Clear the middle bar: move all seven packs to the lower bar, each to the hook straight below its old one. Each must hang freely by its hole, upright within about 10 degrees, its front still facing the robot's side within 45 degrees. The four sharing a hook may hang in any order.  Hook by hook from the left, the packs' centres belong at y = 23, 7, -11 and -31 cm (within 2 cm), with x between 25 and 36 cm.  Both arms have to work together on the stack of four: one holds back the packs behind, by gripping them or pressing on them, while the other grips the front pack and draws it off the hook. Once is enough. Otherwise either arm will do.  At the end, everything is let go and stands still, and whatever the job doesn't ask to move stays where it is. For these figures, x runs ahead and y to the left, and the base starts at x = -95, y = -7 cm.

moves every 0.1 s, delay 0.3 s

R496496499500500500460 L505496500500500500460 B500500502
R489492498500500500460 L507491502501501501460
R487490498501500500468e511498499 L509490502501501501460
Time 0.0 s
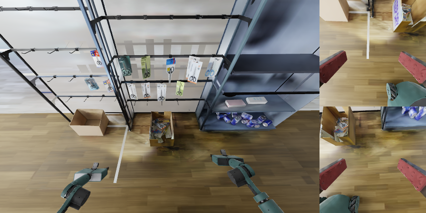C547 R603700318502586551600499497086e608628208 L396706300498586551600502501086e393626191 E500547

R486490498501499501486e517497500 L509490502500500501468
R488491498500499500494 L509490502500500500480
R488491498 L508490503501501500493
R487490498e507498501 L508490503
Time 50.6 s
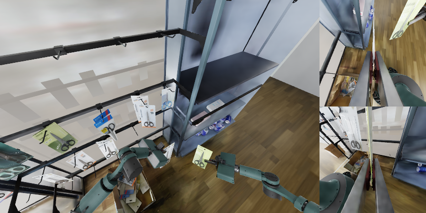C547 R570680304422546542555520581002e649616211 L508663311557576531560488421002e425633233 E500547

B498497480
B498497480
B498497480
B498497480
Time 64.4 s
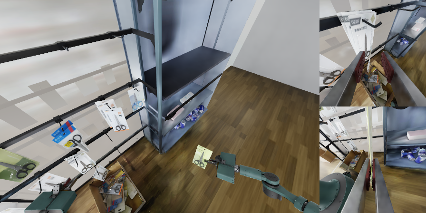C547 R568683304422546541555520581002e647618212 L380675278499552585600499502025e398608152 E500547

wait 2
L498500504e501504503
L493501514498497500500e509514513
L487502524495494500500e518526524
L482501530494492501500e524532534
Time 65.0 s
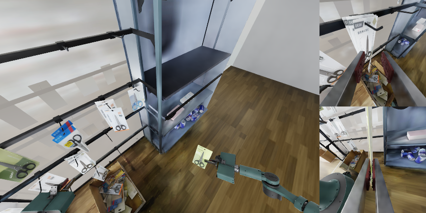C547 R568683304422546541555520581002e647618212 L379674278498552585600499503025e400608152 E500547

L481498529495490499500e525530537
L484497523496490499500e522524534
L490498514497493499500e514515523
L496498506e505506510
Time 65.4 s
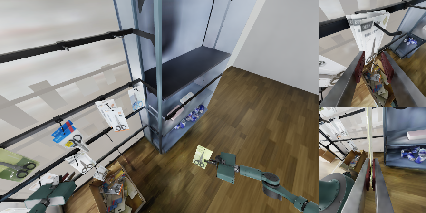C547 R568683304422546541555520581002e647618212 L374676287490559580599500512025e406617161 E500547

L499499502
hold
hold
hold
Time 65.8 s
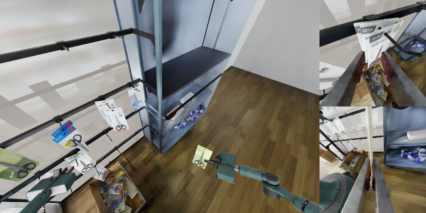C547 R568683304422546541555520581002e647618212 L370675292485562577598499520025e411623169 E500547

L500501503500503500500
L500502507500506500500
L499502508500508500500
L499503508500508500500
L499503508500508500500
L500503508500508500500
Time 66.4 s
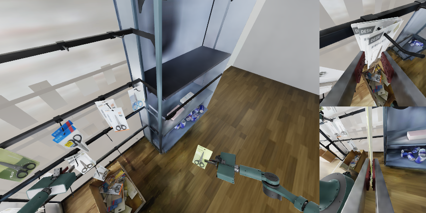C547 R568683304422546541555520581002e647618212 L370676293489562578599499515025e405623169 E500547

L500502505500505500500
hold
hold
L502501499
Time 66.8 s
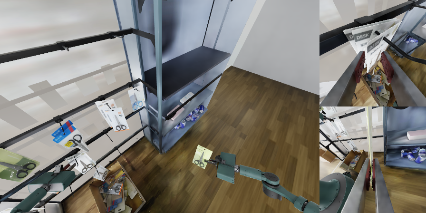C547 R568683304422546541555520581002e647618212 L370676297498561579600499504025e391623169 E500547

L504501497
L505501497
L503501498
L503501499
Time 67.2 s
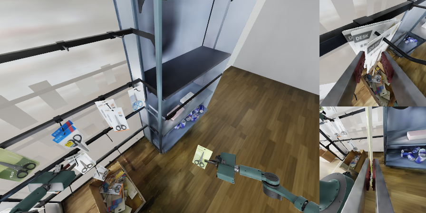C547 R568683304422546541555520581002e647618212 L370677297498561579600499503025e389623169 E500547

L504500500
L505500501
L504500501
L504500500
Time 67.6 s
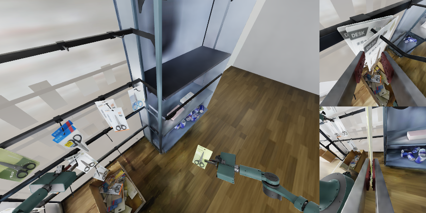C547 R568683304422546541555520581002e647618212 L372677296498561579600499503025e391623169 E500547

L503500500
L503500501
L502500501
L502500500
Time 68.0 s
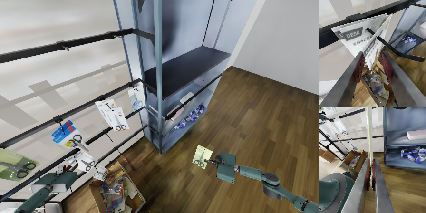C547 R568683304422546541555520581002e647618212 L373677296498561579600499503025e393623168 E500547

L503500500
L503500500
L502500501
L502500501
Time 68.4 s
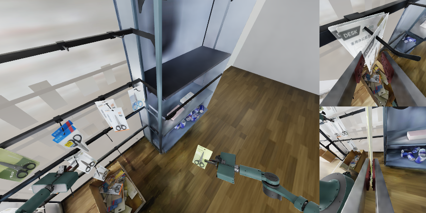C547 R568683304422546541555520581002e647618212 L374677296498562579600499503025e394623168 E500547

L503500500
L503500500
L502500501
L502500501
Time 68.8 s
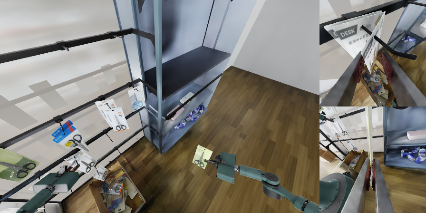C547 R568683304422546541555520581002e647618212 L375678296498562579600499503025e395623168 E500547

L502500500
L501500500500500500474
L500500500500500500474
L500500500500500500489
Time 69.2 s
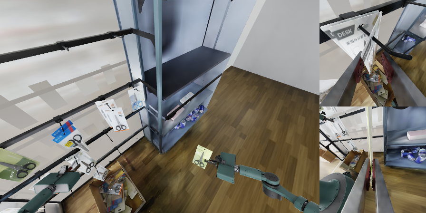C547 R568683304422546541555520581002e647618212 L376678296498562579600499503025e397623169 E500547

hold
hold
hold
hold
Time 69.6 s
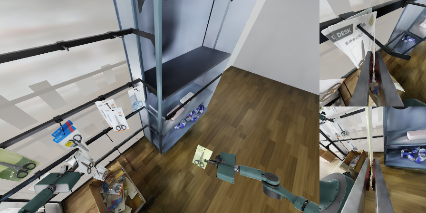C547 R568683304422546541555520581002e647618212 L376678296498562579600499503002e397623169 E500547

hold
hold
hold
L504500495499500499499
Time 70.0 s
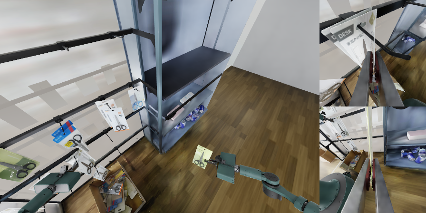C547 R568683304422546541555520581002e647618212 L376678296498562579600499503002e397623168 E500547

L507500490497499499499
L507500490497498499499
L506499490493498498499
L507498488489499496499
L506496491486500495499
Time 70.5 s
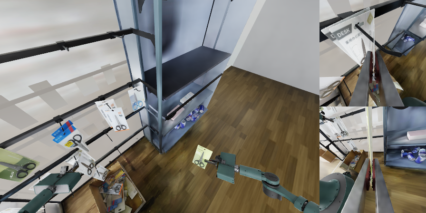C547 R568683304422546541555520581002e647618212 L378677294498563577600498504002e399623168 E500547

L505496494484500495499
L505494495485501495499
L505494495486501495499
L505493494492501497499
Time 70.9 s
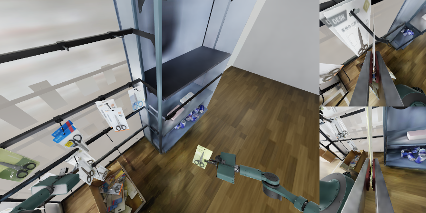C547 R568683304422546541555520581002e647618212 L381676289501576565600493506002e399625171 E500547

L506493494
L507493493
L507492493
L507492493
